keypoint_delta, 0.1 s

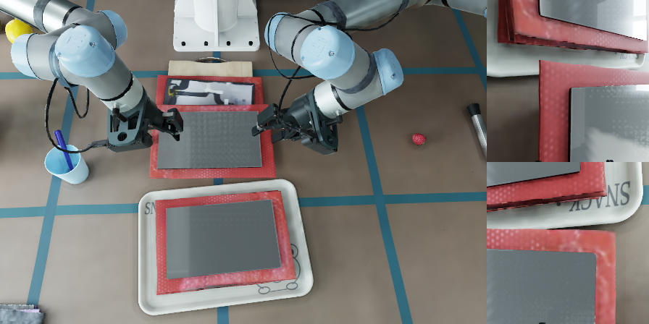R -155 723 387, 25 97 2, -97 25 -4, 66. L 83 713 396, -64 77 -2, -77 -64 -3, 61. Camera 799, 4 91 41, 100 -5 0

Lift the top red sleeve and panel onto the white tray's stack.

R504495475498501499507500498 L502496477504503498497498499
